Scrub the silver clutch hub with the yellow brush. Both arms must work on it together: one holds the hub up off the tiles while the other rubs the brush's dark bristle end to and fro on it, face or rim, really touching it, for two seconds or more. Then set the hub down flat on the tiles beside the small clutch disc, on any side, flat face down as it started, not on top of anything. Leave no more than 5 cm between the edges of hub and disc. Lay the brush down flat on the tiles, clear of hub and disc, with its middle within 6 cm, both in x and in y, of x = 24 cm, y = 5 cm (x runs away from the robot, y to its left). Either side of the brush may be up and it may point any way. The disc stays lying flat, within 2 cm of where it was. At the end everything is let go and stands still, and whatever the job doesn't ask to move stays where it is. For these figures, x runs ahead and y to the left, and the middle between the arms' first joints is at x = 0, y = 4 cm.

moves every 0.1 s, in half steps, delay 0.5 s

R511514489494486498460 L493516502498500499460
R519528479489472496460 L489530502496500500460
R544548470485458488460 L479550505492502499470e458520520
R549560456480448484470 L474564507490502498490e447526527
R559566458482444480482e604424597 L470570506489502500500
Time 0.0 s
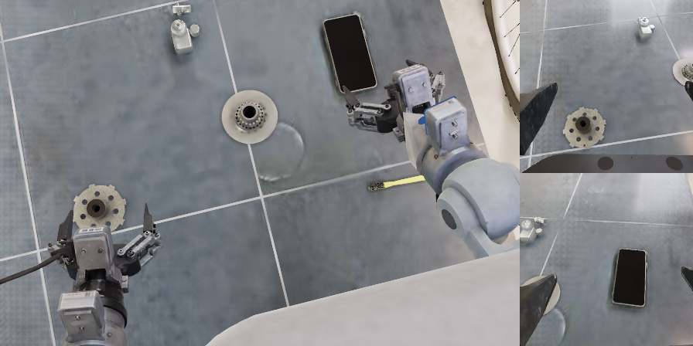C578 R541744340470559575592497539101e612683208 L447738288490556582599502510102e462666141

R554562460484442481492e582428606 L474572505489502500500
R555566457484442479500 L473570505489502500500
R554566459486444475500 L474570505490502498500
R552566458488444474500 L473570505488502498500
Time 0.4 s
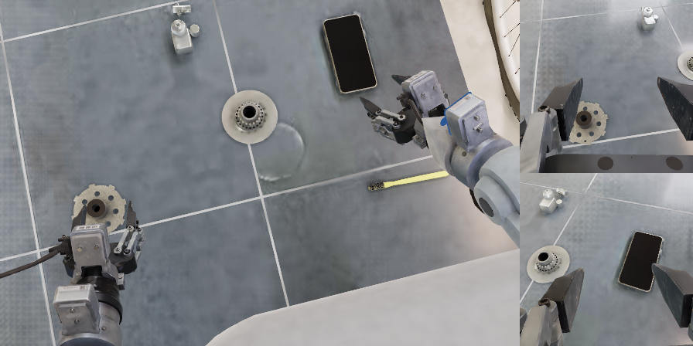C578 R545751334455567560579498561055e624676216 L444746289491559580600501510063e458669144

R550562459492444476500 L473572505487502499500
R552564458495444474500 L472570506489502500500
R551564457497444475500 L474570505490502498500
R541550466499454480500 L477558504492500499500
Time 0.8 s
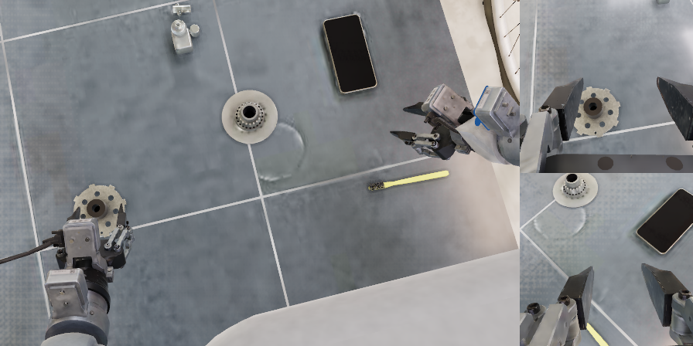C578 R555763324447579529545498589042e640663235 L439759290493565576600502508062e452675150

R531538475499466485500 L481546504494500500500
R516524485499480491500 L491530501e483508517
R506514489500488496500 L494516500496502500500
R501506496501494498500 L498508499
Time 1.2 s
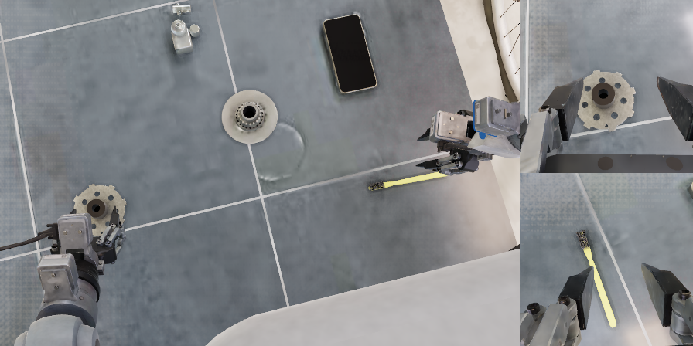C578 R566776315456590503503498600042e641660249 L433773291494571570600501507062e448680157

R499500497
hold
hold
hold
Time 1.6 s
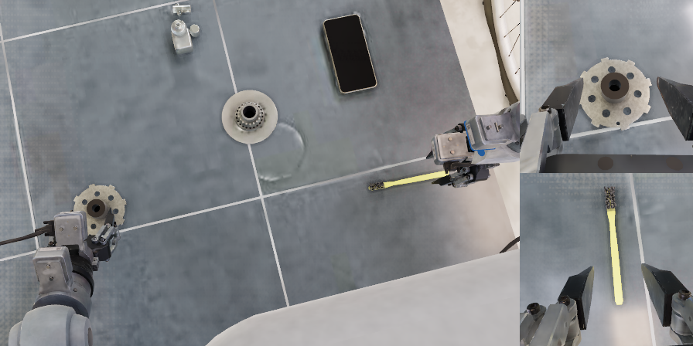C578 R572783311465594495481499598042e639661254 L430781292495574567600501507062e446683162

hold
R489520500500500500489 L497520507500500500494
R481540499500500500489 L495536513500500500494
R484532498499500502493 L497530507500498500495
R491526501 L500526504
R492528503 L500528506
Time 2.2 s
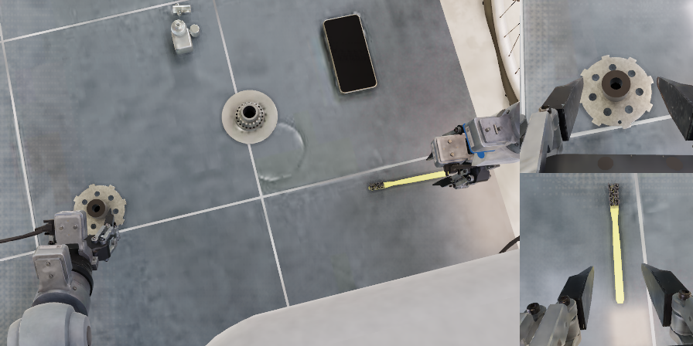C578 R572784310466594494480499598042e639662254 L430782292495574567600501506062e445684163

R487528499500498500500 L497528507
R494522500 L500522504
R497516503 L500518504
R497516501 L502514505
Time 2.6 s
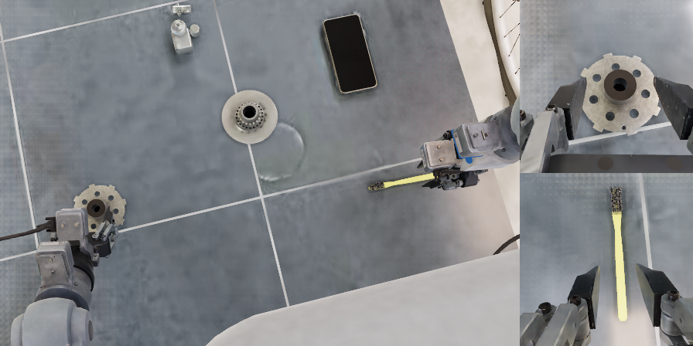C578 R569790310465594494480499598032e636666254 L429788294494574567600501507057e445686166

R495516502 L503514503
R496516500 L503514503
R497512501 L502510501
R501510503 L502508501
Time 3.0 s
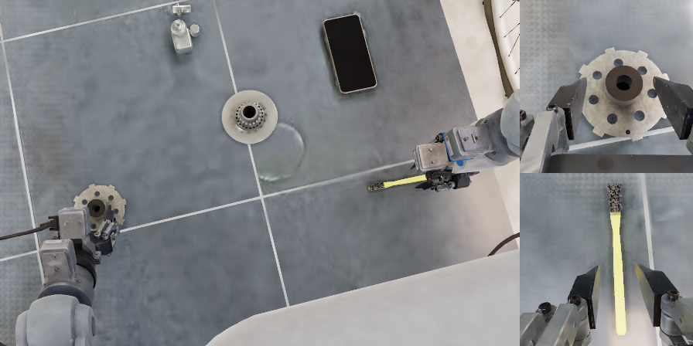C578 R567794309465594494479499598032e633669255 L428792295494574567600502507057e445688169

R500508504 L504510501
R499506502500500500468 L504506501500500500460
R499504502500500500468 L504502501500500500460
R500502500500500500480 L502500501501500498460
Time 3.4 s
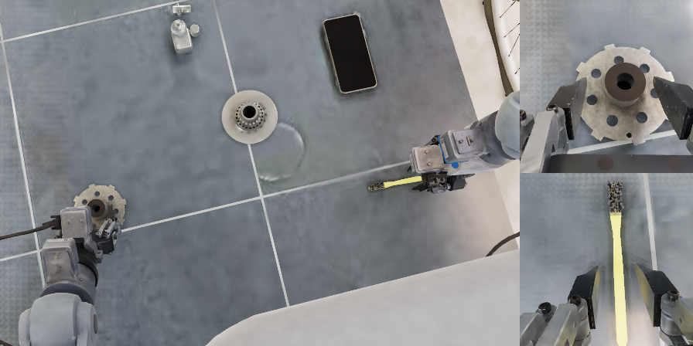C578 R566797309465594494479499598032e631671255 L428794295494574567600502507057e445689171

R500500500501500498491 L502500501501500498469
R500500500501500498491 L500500500500500500469
R500502500500500500491 L500500500500500500469
hold
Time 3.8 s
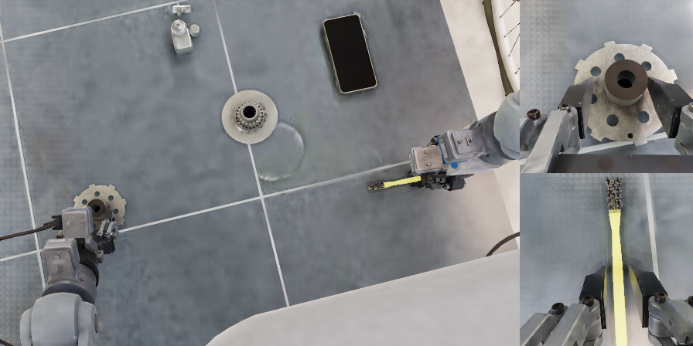C578 R566798310465594494479499598015e631672255 L428796295494574567600502507038e445689171

hold
hold
hold
R487474501499506504491 L511478506500504500490
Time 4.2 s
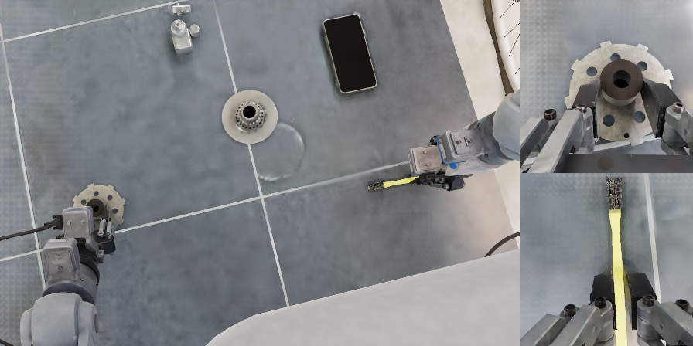C578 R566798310466594494479499598009e631672255 L429796295495574567600501507031e445689171

R475448503498510510491 L518456513500508500490
R433432509500516517491 L546432537502516501490
R398432508498522521491 L568424552504520501490
R369442506500522523491 L585424562504520500490
R370454510502522524491 L585430564504520500490
R366464509502522524491 L586432567504520500490
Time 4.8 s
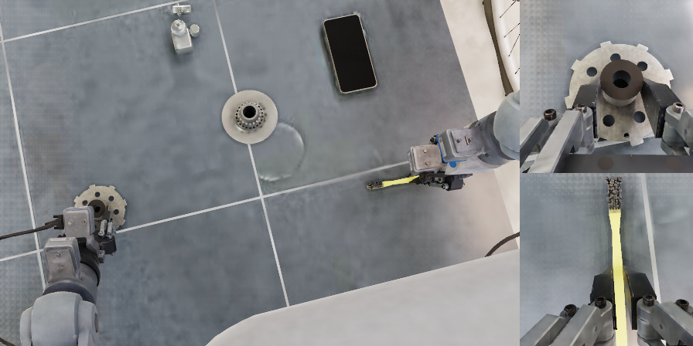C578 R565795310464593494482499598009e631672255 L430794295496575566600501505031e445689171

R370472510502524522491 L586434565504520500490
R367476511504524523491 L588434566504520500490
R368480510504524523491 L588434566503520499490
R393486506504518519491 L573442556503518499490
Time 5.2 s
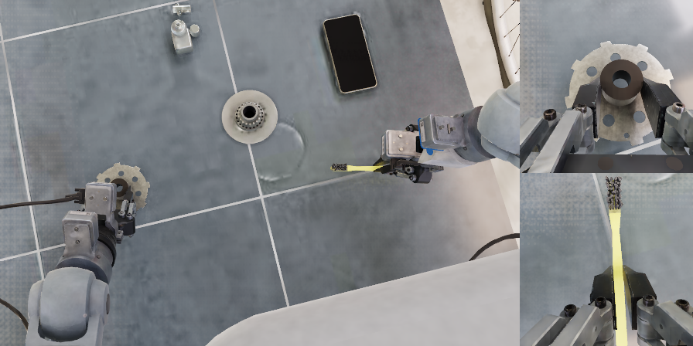C578 R545784312451587501498498600009e630673251 L443782304504575566600501493031e443689172

R419492505503514514491 L556450545504514500490
R455498504503510510491 L535468526504508500490
R473500498500504504491 L523478517e485500516
R491502501 L510488508e485498511
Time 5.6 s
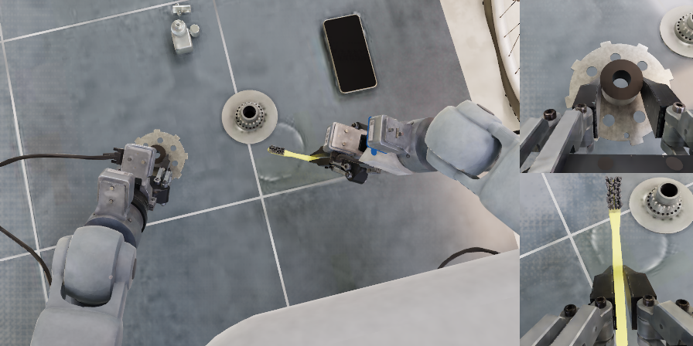C578 R518779315439578513517497599009e621683245 L460771315513575564598501479031e441692179

R495498502 L502492505
R500496504 L501494503
R499496504 L501494503
R499496504 L500494504
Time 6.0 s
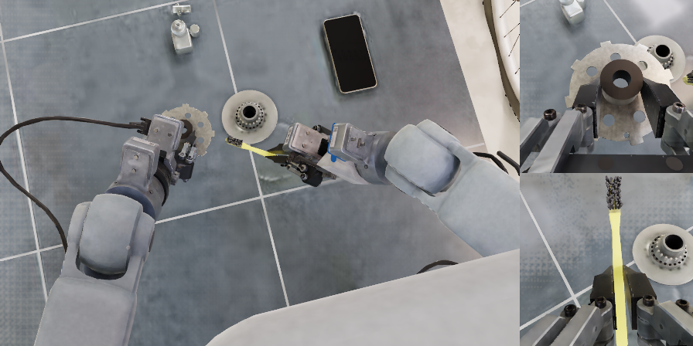C578 R502778315433572520526497597009e612689241 L470763322519574564596501472031e440694186

R499496504 L500494504
R499498502 L501494503
L501496503
hold
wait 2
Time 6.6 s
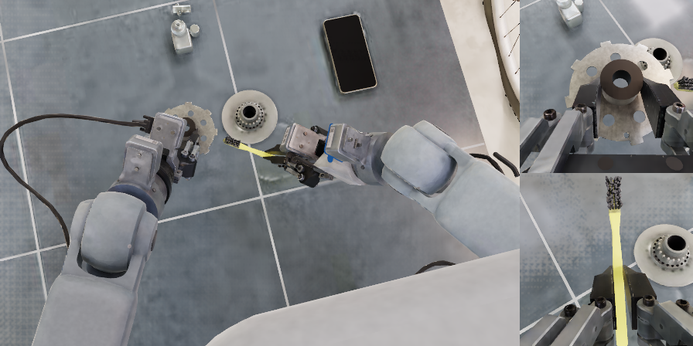C578 R502778315433572520526497597009e611690241 L471763323519574564596501471031e439694187

R475496516502504501491
R449494532504506500491
R458494520
R474494507
R477494504
R472490485495494502491
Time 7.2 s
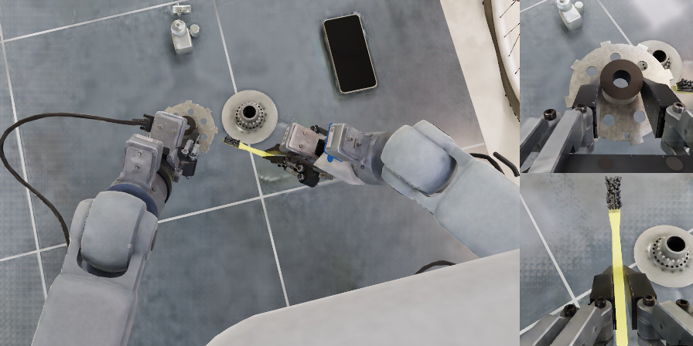C578 R501778317434572522527496596009e610691242 L471762323519574565596501471031e439694187

R482494463490490503491
R489498455489488502491
R489496455488488504491
R497496490497498501491
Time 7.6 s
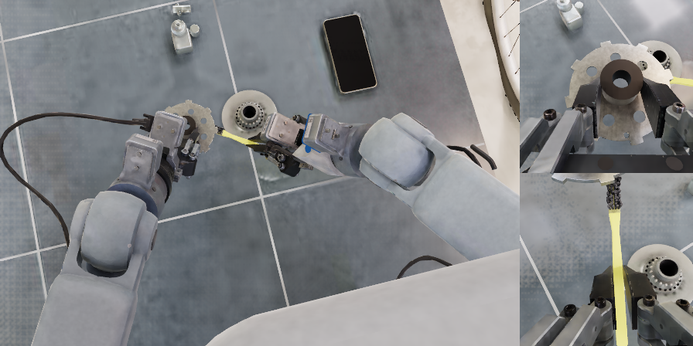C578 R494776320434572523529495596009e606693244 L471762323519574565596501471031e438694187

R503498525507508498491
R507498539511512498491
R507498537511510498491
R500498500500500500491
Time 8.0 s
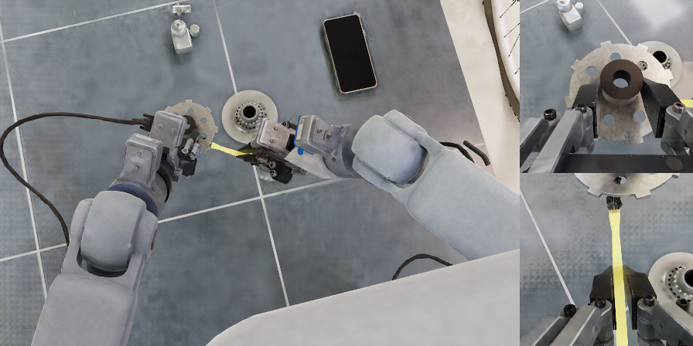C578 R490775313431572513521502598009e605693245 L471762323519574565596501471031e438694187

R489500468490492503491
R487498456488490504491
R489498455488490504491
R497498490497498501491
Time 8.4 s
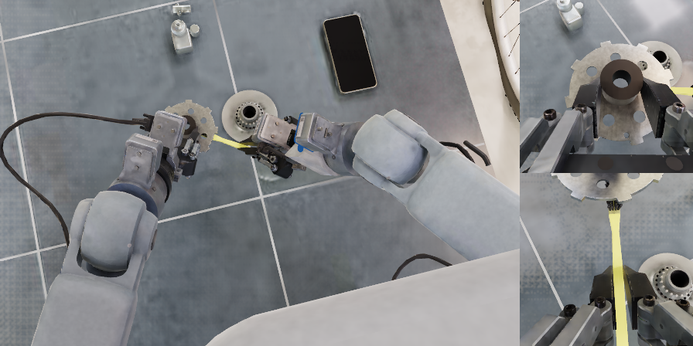C578 R492774320434572523527495596009e605693245 L471762323519574565596501471031e438694187

R505500526507506498491
R508498540511510498491
R508498540511512498491
R499498502500502500491
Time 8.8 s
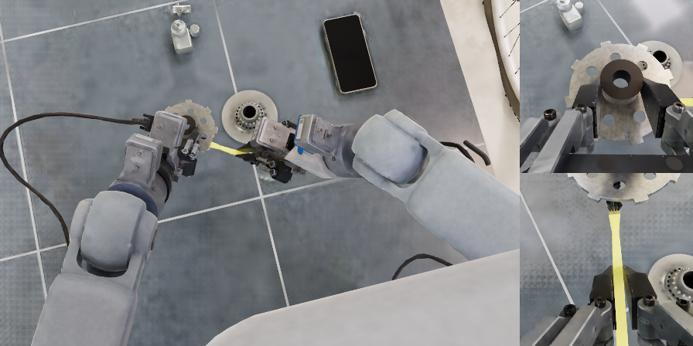C578 R490774314432571515523501597009e605693245 L471762323519574565596501471031e438694187

R489500466490492503491
R487498455488488504491
R487498455489488502491
R497498492498498499491
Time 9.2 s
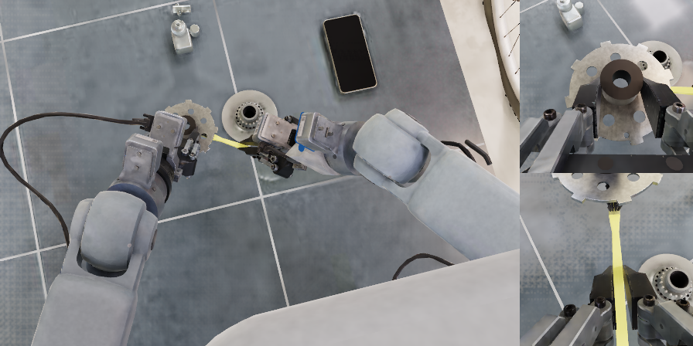C578 R492774319433571522527496596009e605693245 L471762323519574565596501471031e438694187

R503498525507508498491
R508498540510510497491
R510498536509510499491
R500498504502502501491
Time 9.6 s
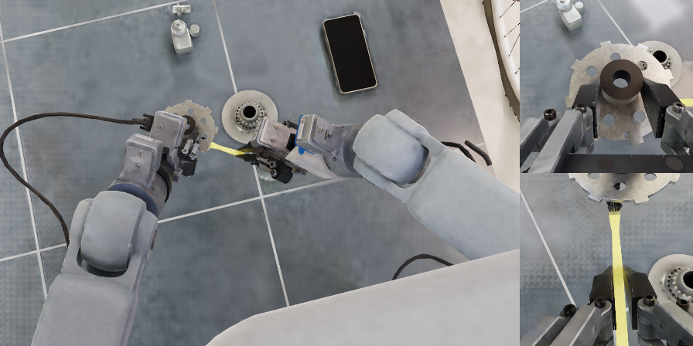C578 R490774314432571515522501597009e605693245 L471762323519574565596501471031e438694187

R491500469490494503491
R486500452488488504491
R489500455489488502491
R497500490498498499491
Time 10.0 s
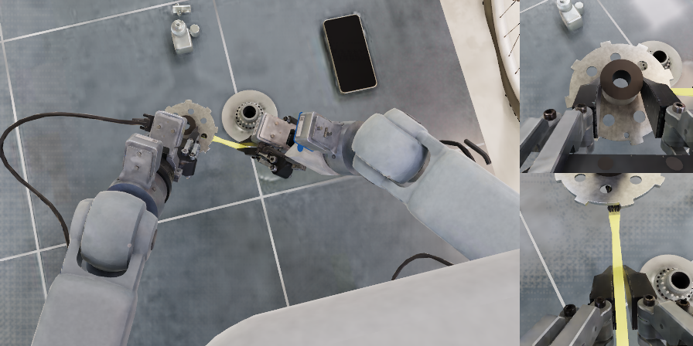C578 R492773319433572521526496596009e605693245 L471762323519574565596501471031e438694187

R505498526507508498491
R509498538510510497491
R509498538510510497491
R499500502500502500491
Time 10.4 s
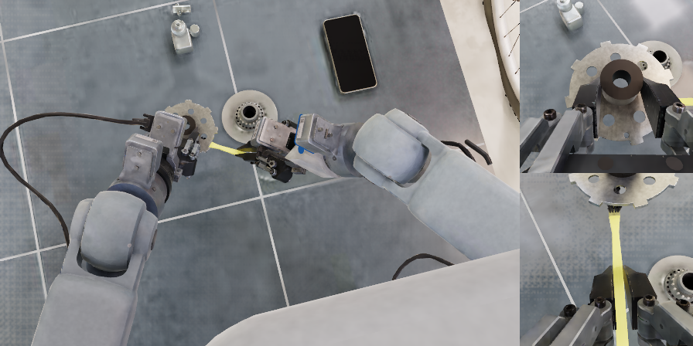C578 R490773314432571515522501597009e606692245 L471762323519574565596501471031e438694187

R489500466490494503491
R486500452488490504491
R488500453488488504491
R494500472493492502491
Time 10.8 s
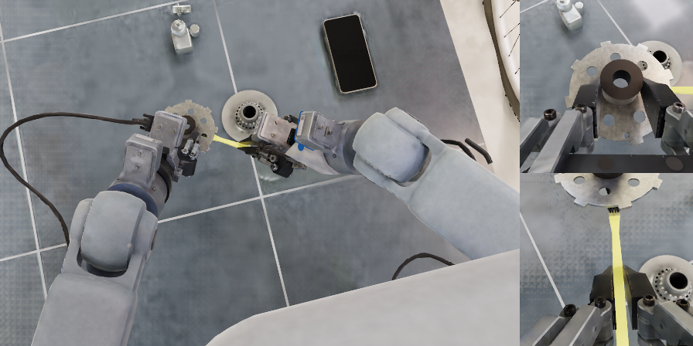C578 R492773319433572521526496596009e606692245 L471762323519574565596501471031e438694187

R502500507503502499491
R504500523505506498491
R505500521504506500491
R502500511
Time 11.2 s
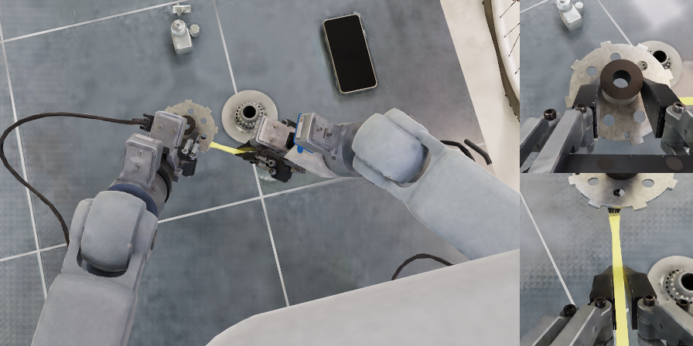C578 R490772314432571515523501597009e606692245 L471762323519574565596501471031e438694187

R503500510503504499491
R502500511504504500491
R503500510504504500491
R503500510
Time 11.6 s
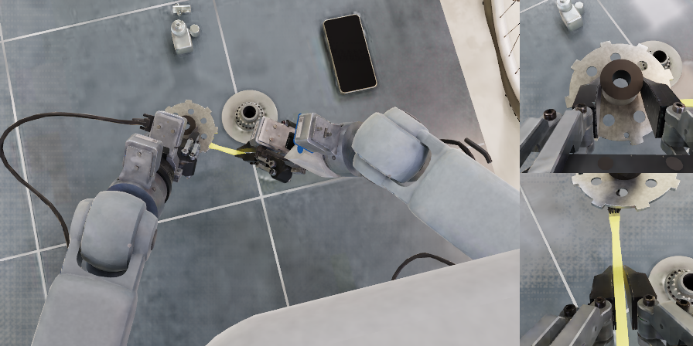C578 R490772315432572516523500597009e606692246 L471762323519574565596501471031e438694187

R502500511503504499491
R502500511
R500500504
hold
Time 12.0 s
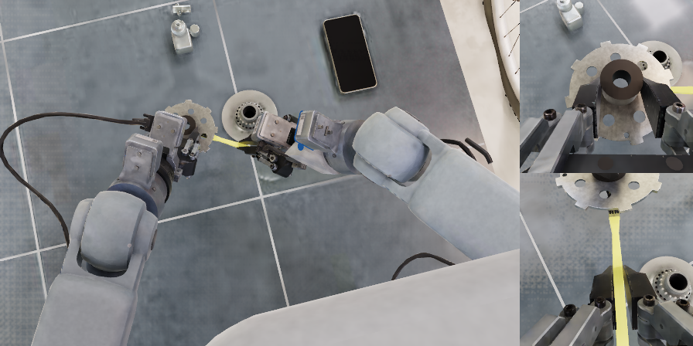C578 R491772318433571520526497597009e606692245 L471762323519574565596501471031e438694187

hold
hold
R520512482499500497491
R543522467496500494491
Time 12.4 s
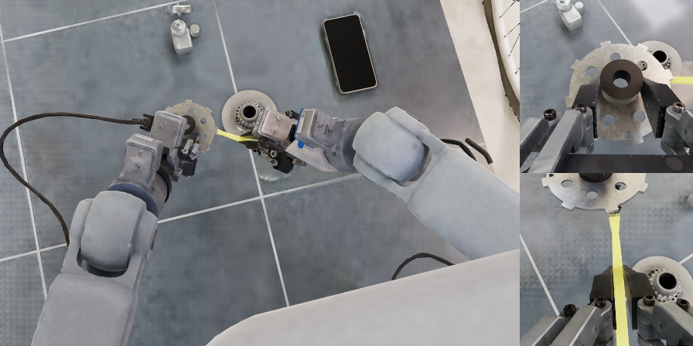C578 R492772320434572523528495596009e606692245 L471762323519574565596501471031e438694187

R548538435494498489491
R538542418494498487491
R521546401492498486491 L500536500e489500511
R512548400492498488491 L500572500e494502517
R503550403494496489491 L498608495
R500554404492496486491 L496622499
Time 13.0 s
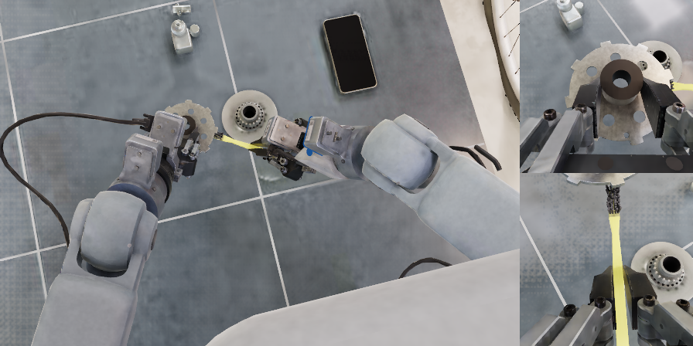C578 R497775316436574522528495596009e608691242 L471762323519574565596501471031e438694187

R497554424494498489491 L499610497
R496550443495498492491 L497592497
R502542467496498494491 L498560499
R501532481 L498540499
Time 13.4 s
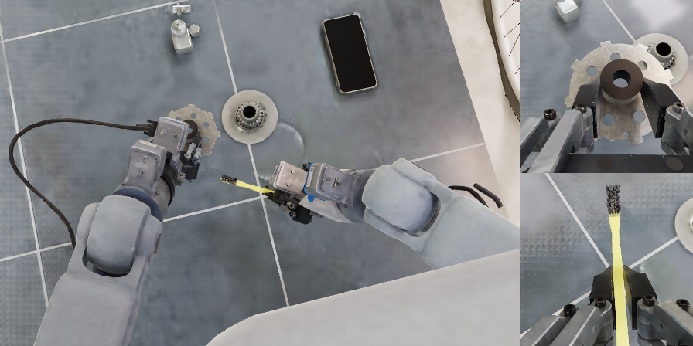C578 R502785297444581518526497597009e611690234 L471774323519573566596501471031e438694189

R502522494 L499520502
R501512498 L502510505
R501506498501500498523 L502502505500502500525
R499504497501500498523e493502491 L502498505500502500525e493500508
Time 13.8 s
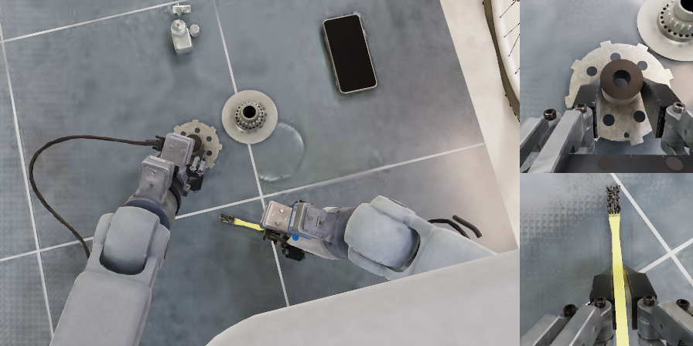C578 R501795285449585514524499597009e608691231 L471793323519574565596501471031e441696194

R500502496498500499519 L501498503500500500522
R502502494498500499505 L498502499500500500507
R504504495
R502502494
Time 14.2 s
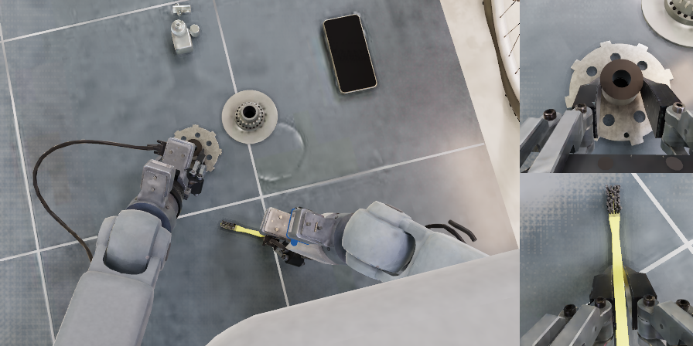C578 R502798285449585514524499597012e607692230 L471796323519574565596501471033e442697196

R502502494
hold
hold
hold
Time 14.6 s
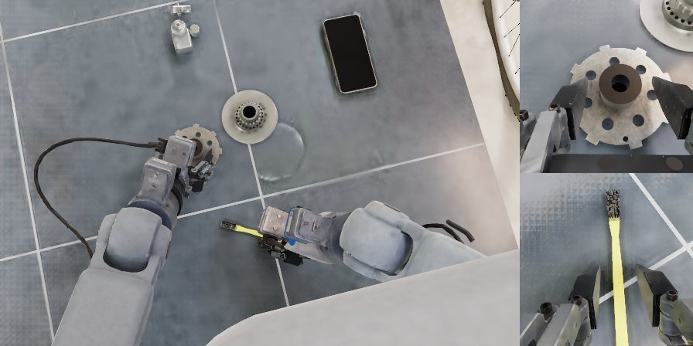C578 R501797285450585514524499597031e606692230 L471796323519574565596501470055e441697196

hold
R504470500500500500510 L498468495500500500507
R509440499500500500510 L497438490500500500507
R513412499501500503507 L494412481502500501505
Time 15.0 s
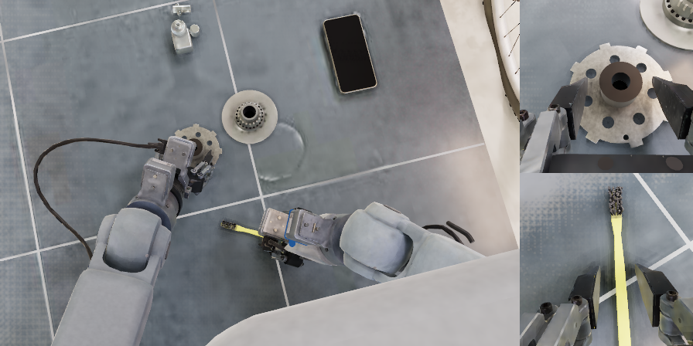C578 R501798284450585513524499597031e607692230 L471796323519574565596501470055e441697196

R519400496 L493400467
R511436498 L495436479
R496474500 L501474496
R496496499
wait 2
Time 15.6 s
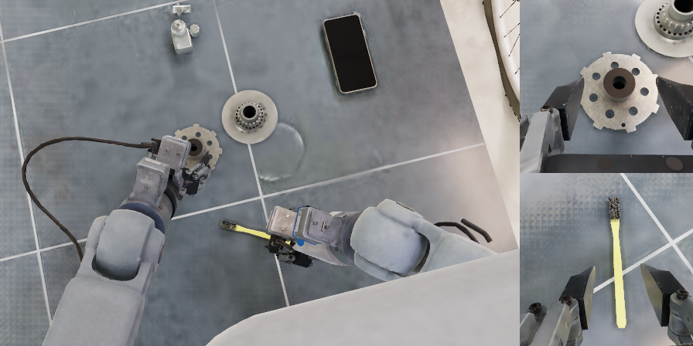C578 R506784283451586513524499597041e613689228 L469781318519575564595501470061e438694190

hold
hold
hold
hold
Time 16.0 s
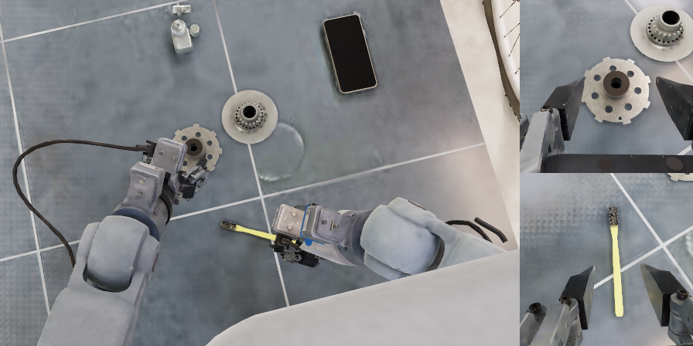C578 R506781283450585514524498597041e616687227 L469778318519574565595501470061e436692186

hold
hold
hold
hold
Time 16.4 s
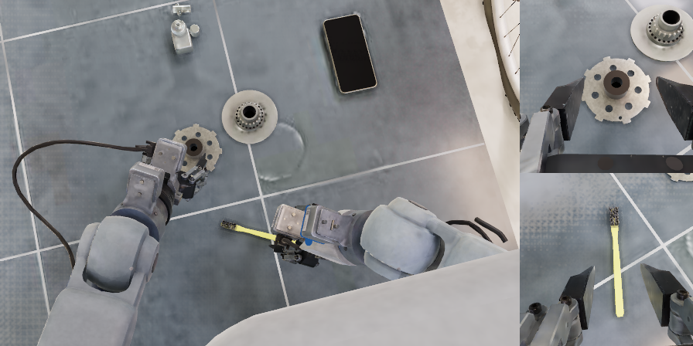C578 R506781283450585514524499597041e616687227 L469778317519574565595501470061e436692186

hold
hold
hold
hold
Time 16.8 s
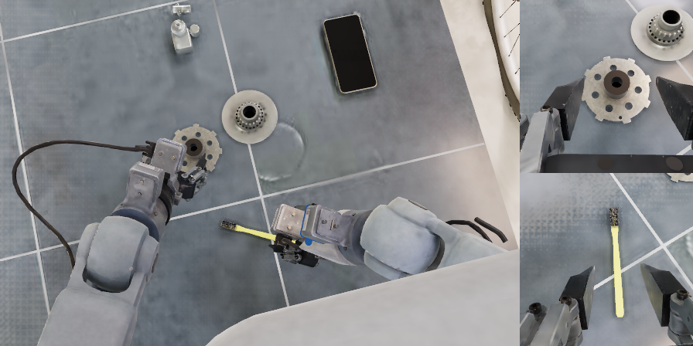C578 R506781283450585514524499597041e616687227 L469778317519574565595501470061e436692186

hold
hold
hold
hold
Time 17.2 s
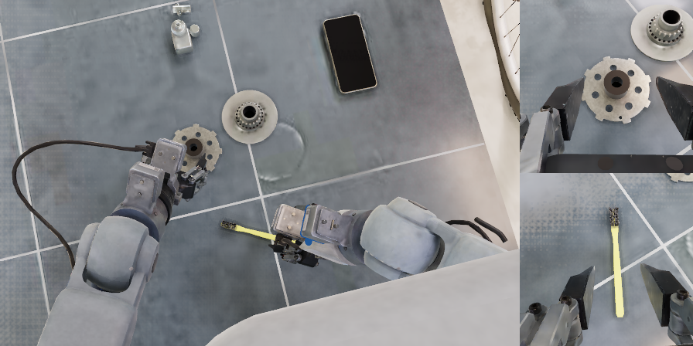C578 R506781283450585514524499597041e616687227 L469778317519574565595501470061e436692186

done
